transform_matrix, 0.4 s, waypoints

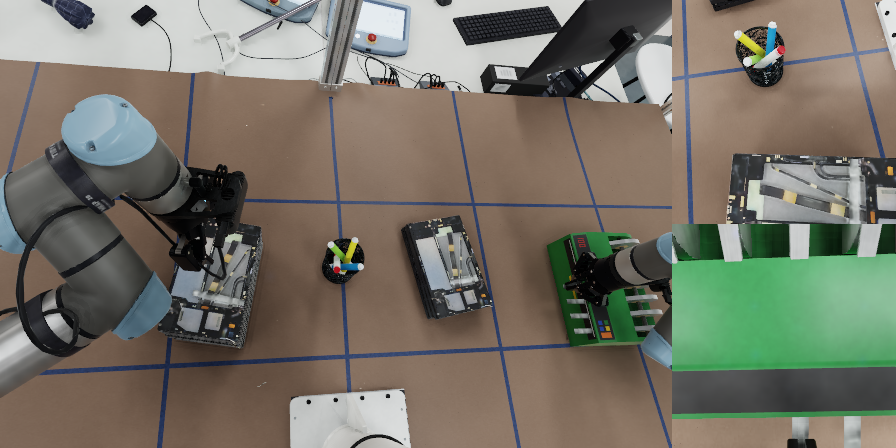R 331 -564 97, 1 0 -100, -100 4 -1, 9. L 393 274 297, -5 -26 -97, -98 19 0, 88. Camera 149 195 980, 36 -18 -92, -7 -98 17
right matrix: -0.038 -0.999 0.006 0.331 -0.999 0.038 0.000 -0.564 0.000 -0.006 -1.000 0.097; gripper: 0.009
left matrix: -0.180 -0.982 -0.050 0.393 -0.948 0.187 -0.256 0.274 0.261 0.001 -0.965 0.297; gripper: 0.088

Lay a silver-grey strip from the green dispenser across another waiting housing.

right matrix: -0.040 -0.999 0.002 0.331 -0.999 0.040 -0.003 -0.550 0.003 -0.002 -1.000 0.096; gripper: 0.000
